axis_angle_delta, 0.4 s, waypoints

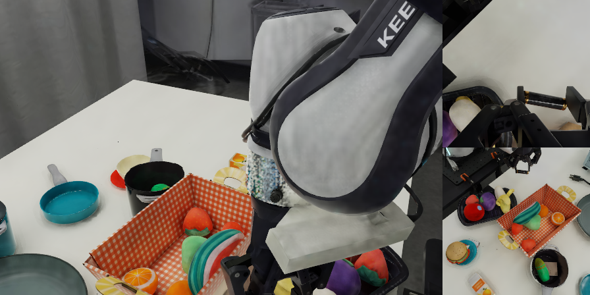R 370 50 123, -6 17 -98, 69 72 9, 50. Camera 298 379 556, 35 -78 -52, -91 -40 0

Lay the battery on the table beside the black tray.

position: -3.6 2.4 -5.6; rotation: 0.77 0.27 0.58 3.5; gripper: 1.0
